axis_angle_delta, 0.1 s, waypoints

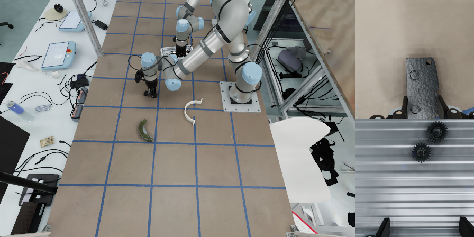R 405 67 6, 0 -1 -100, -98 -20 0, 88. L 586 382 16, 0 0 -100, -28 -96 0, 40. Camera 453 1113 1007, -3 -49 -87, -100 -1 4

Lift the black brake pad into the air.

right position: 0.0 0.0 -0.1; rotation: 0.04 0.07 -1.00 0.1
left position: -0.4 -1.1 6.1; gripper: 0.0
